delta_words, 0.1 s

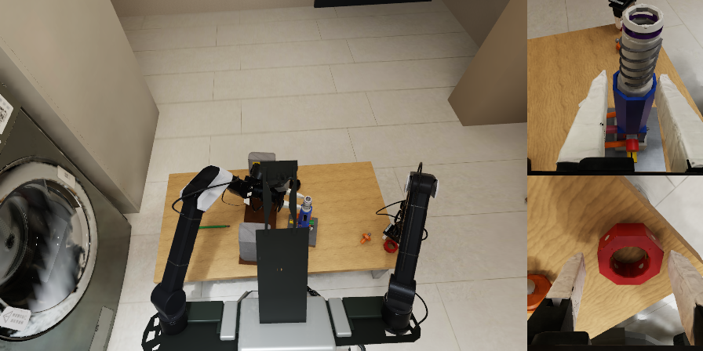R 484 1151 438, 2 100 3, 72 0 -69, 62. L 99 939 515, 96 23 -19, -20 2 -98, 38. Camera 1439, -2 83 56, 100 3 0

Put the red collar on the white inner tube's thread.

R left 1 down 14 near 4 tipnear 1 open 1 L right 0 tipaway 0 close 1
